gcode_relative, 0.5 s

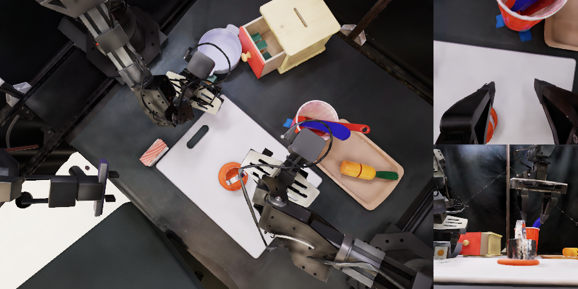R 9 -65 116, 49 8 -87, 17 -99 1, 47. L 70 212 26, 74 15 -66, -18 98 1, 52. Camera -106 10 705, 8 10 -99, 66 -75 -2

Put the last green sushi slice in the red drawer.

T1 G91 G1 X0.0 Y0.0 Z0.0 A0.0 B0.0 C0.0 S46.8
T2 G91 G1 X-0.5 Y-0.2 Z0.0 A0.1 B0.0 C-0.1 S9.7
